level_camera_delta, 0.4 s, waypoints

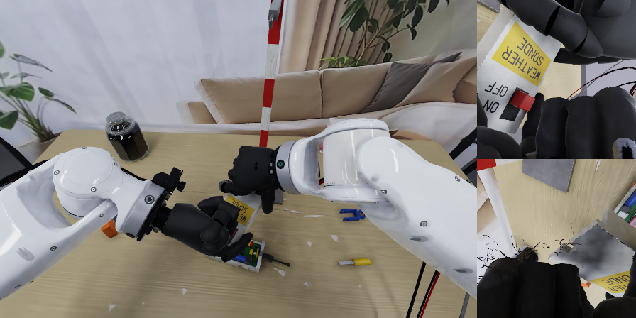R 26 389 276, -2 100 4, 82 4 -57, 75, tips -19 -94 213, -2 -194 208, -4 -128 129, 4 -129 100, 23 -132 101. L -19 387 201, 38 69 62, 84 3 -54, 67, tips -41 112 201, -22 199 197, -21 139 96, -6 135 87, 10 128 81. Camera 621, -1 74 68, 100 1 0

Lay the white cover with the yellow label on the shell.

R496501494500500500460t503497500i504505499 L500500500500500500456t500500500i500500500
